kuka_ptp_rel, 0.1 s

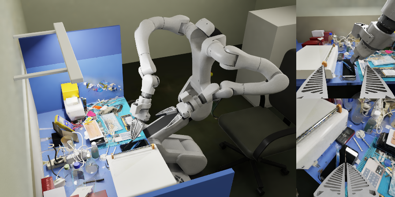R joints 21 6 -125 -88 151 -12 -39, 511 216 60, 41 28 -87, 57 -82 0, 2. L joints 163 32 -19 -164 -34 16 27, 360 261 162, 92 0 -39, -1 -100 -1, 119. Camera 888 1482 1228, -28 -77 -56, -94 34 0

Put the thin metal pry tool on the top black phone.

R: PTP_REL {A1 -0.54, A2 0.17, A3 -0.26, A4 0.27, A5 -0.29, A6 0.23, A7 0.10}
R: GRIP(0.0)
